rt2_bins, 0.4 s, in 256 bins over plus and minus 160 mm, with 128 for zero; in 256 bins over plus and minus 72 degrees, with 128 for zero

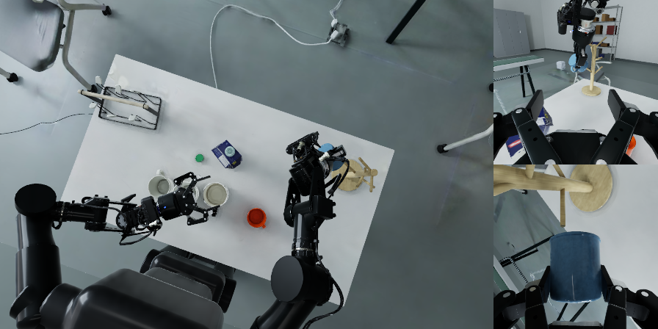R 566 -317 204, 42 -30 -85, -61 60 -51, 60. L 352 -27 251, 60 -80 2, -80 -60 1, 86. Camera 397 -110 1208, 6 2 -100, 32 -95 0

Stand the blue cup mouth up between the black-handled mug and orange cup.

0 93 186 167 170 143 110 124 128 128 128 128 128 128 1
